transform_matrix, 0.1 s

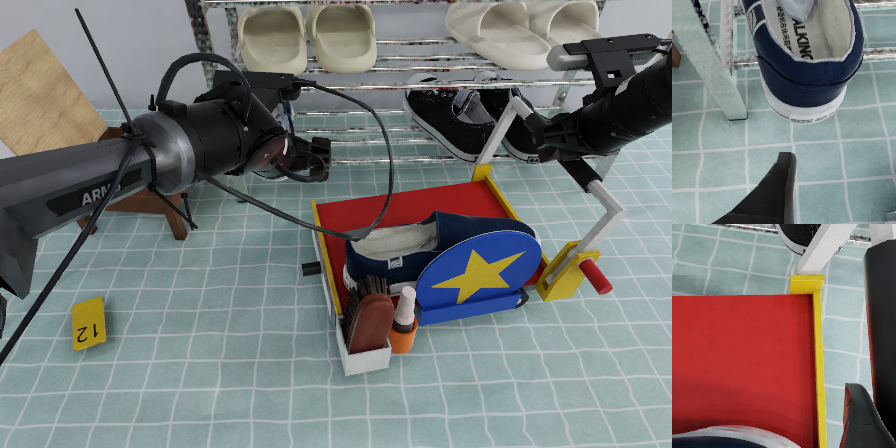R 450 -240 205, 56 10 -82, 19 -98 1, 26. L 479 118 170, 69 -4 -72, -10 -100 -3, 86. Camera 6 48 538, 69 0 -72, -1 -100 -1
right matrix: 0.807 0.187 0.561 0.450 0.157 -0.982 0.101 -0.240 0.570 0.007 -0.822 0.205; gripper: 0.026
left matrix: 0.716 -0.095 0.692 0.479 -0.089 -0.995 -0.045 0.118 0.692 -0.030 -0.721 0.170; gripper: 0.086

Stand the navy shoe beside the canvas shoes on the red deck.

right matrix: 0.808 0.184 0.560 0.451 0.158 -0.983 0.097 -0.242 0.568 0.010 -0.823 0.204
left matrix: 0.664 0.044 0.747 0.500 0.022 -0.999 0.040 0.120 0.748 -0.010 -0.664 0.177
